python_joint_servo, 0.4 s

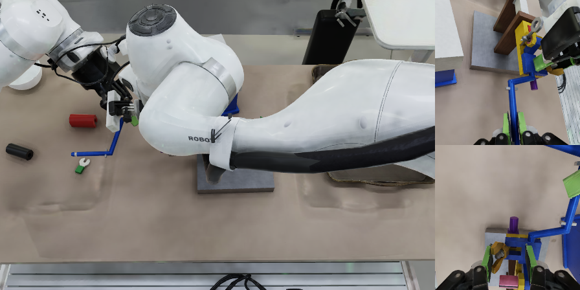R joints 16 17 39 -99 -13 112 -37, 402 72 168, 3 -1 -100, 99 13 3, 46. L joints -24 11 16 -112 -43 96 85, 475 169 154, -38 -60 -70, -86 -5 51, 10. Camera -13 -7 858, 51 -2 -86, -1 -100 2
right.servo_j([0.279, 0.289, 0.676, -1.734, -0.232, 1.959, -0.649])
right.gripper.move(0.046)
left.servo_j([-0.413, 0.187, 0.272, -1.947, -0.759, 1.678, 1.486])
left.gripper.move(0.010)

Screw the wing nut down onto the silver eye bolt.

right.servo_j([0.279, 0.292, 0.675, -1.738, -0.232, 1.966, -0.648])
left.gripper.move(0.000)
